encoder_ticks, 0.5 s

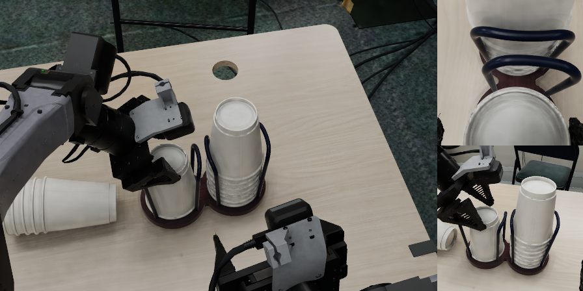R joints 91 82 65 -44 72 59, 156 -13 255, 95 16 -28, 17 -99 1, 94. L joints -21 109 86 -48 33 60, 361 71 124, 5 -61 -79, -100 -5 -3, 79. Camera -94 82 819, 55 -11 -83, -19 -98 0
3080,2980,2791,1542,2862,2722,94,1805,3284,3022,1506,2424,2733,79

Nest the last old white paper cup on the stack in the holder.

3080,2980,2791,1542,2862,2722,94,1804,3287,3029,1484,2425,2738,78
